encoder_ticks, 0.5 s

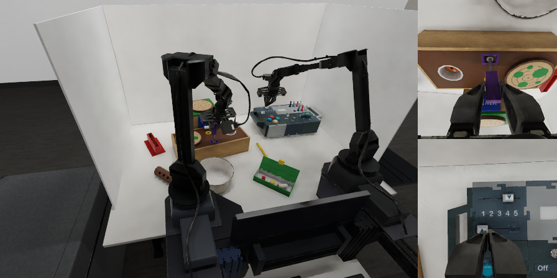R joints 10 28 -6 -6 48 17, 539 -213 145, 33 0 -94, -5 -100 -2, 0. L joints -35 1 33 22 42 122, 339 137 170, 36 7 -93, -15 99 1, 23. Camera -402 323 664, 79 -17 -59, -21 -98 0
2158,2371,1978,1984,2596,2239,0,1655,2063,2418,2300,2531,3440,23

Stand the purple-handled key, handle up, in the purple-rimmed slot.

2158,2371,1978,1984,2596,2239,0,1653,2088,2439,2320,2493,3415,0
